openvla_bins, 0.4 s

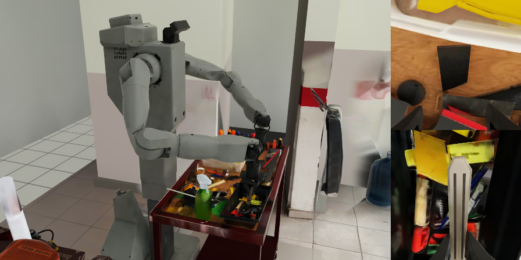R 244 278 1540, 0 93 37, 95 11 -29, 15. L 345 142 1989, -12 92 36, 18 -34 92, 55. Base. Head 0 58. Camera 903, 0 -94 -34

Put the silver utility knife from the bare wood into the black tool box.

129 150 125 127 130 127 0 128 128 128 128 128 128 158 128 128 128 128 128
